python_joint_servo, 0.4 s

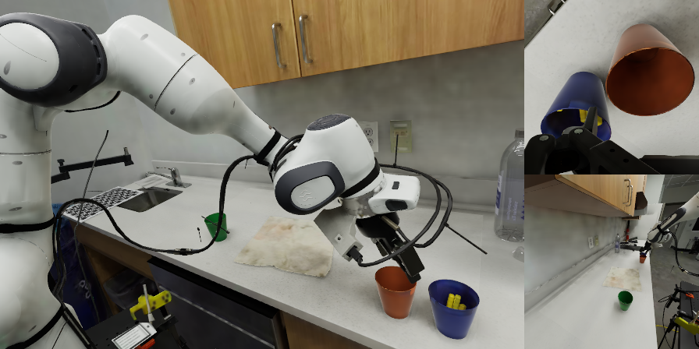R joints -11 20 -15 -121 13 161 -10, 598 -296 109, 32 -16 -94, 43 90 0, 88. Camera 141 -564 514, 51 80 -32, 80 -58 -17
arm.servo_j([-0.185, 0.341, -0.267, -2.112, 0.229, 2.804, -0.174])
arm.gripper.move(0.088)

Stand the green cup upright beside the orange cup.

arm.servo_j([-0.047, 0.114, -0.285, -2.317, 0.075, 2.779, -0.054])
